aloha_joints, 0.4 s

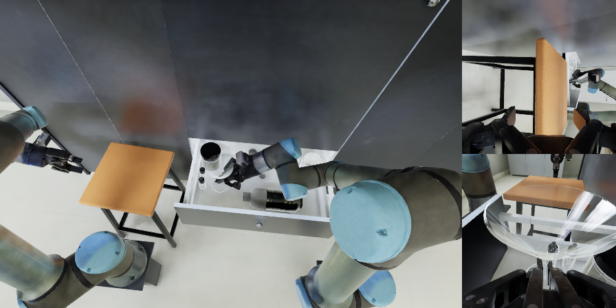R joints 108 -77 132 -155 -38 103, 312 83 327, -14 78 -61, 98 18 0, 8. L joints 134 -71 105 -71 -133 -113, 293 601 361, 4 -91 -42, -3 -42 91, 88. Camera -104 19 1160, 54 3 -84, 10 -99 3
[2.334, -1.232, 1.838, -1.235, -2.319, -1.965, 1.00, 1.892, -1.345, 2.306, -2.708, -0.666, 1.800, 0.09]

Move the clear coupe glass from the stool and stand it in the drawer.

[2.334, -1.232, 1.838, -1.235, -2.319, -1.965, 1.00, 1.887, -1.267, 2.312, -2.785, -0.664, 1.792, 0.00]
